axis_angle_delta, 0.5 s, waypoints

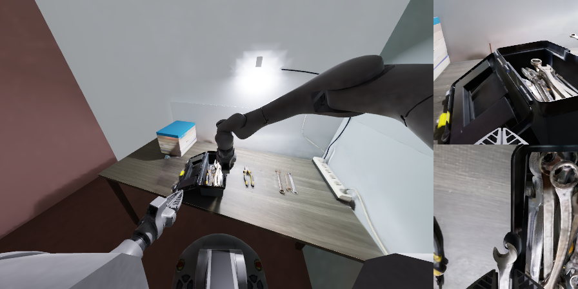R 442 -42 152, 42 -11 -90, 11 99 -7, 12. L 280 201 130, 93 -25 -28, -30 -95 -14, 0. Base. Camera -119 25 652, 86 0 -51, 0 -100 1

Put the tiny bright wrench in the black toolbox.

right position: 0.1 5.1 -1.4; rotation: -0.11 -0.71 0.70 0.8; gripper: 0.0
left position: 0.0 0.0 0.0; rotation: 0.20 0.90 -0.38 0.1
base: 0.0 0.0 0.0
